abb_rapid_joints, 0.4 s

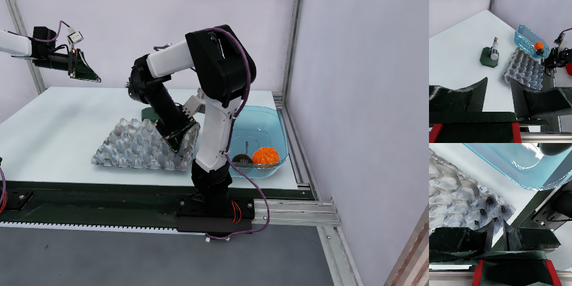R joints 49 78 55 -73 23 110, 156 -180 86, 23 -35 -91, -86 -51 -2, 19. L joints -2 108 82 -14 67 17, 435 143 188, 28 -93 -25, -87 -35 35, 53. Camera -552 -333 565, 84 5 -55, 5 -100 0
T_ROB_R: MoveAbsJ [48.6,78.1,54.5,-73.4,23.0,110.1], vmax, fine, tool0;
T_ROB_R: g_MoveTo 18.6;
T_ROB_L: MoveAbsJ [-1.6,108.3,81.6,-14.1,67.0,16.7], vmax, fine, tool0;
T_ROB_L: g_MoveTo 52.5;

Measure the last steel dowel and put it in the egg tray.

T_ROB_R: MoveAbsJ [63.6,91.4,80.8,-85.9,23.3,106.3], vmax, fine, tool0;
T_ROB_R: g_MoveTo 52.9;
T_ROB_L: MoveAbsJ [-1.6,108.3,81.6,-14.1,66.9,16.7], vmax, fine, tool0;
T_ROB_L: g_MoveTo 53.5;
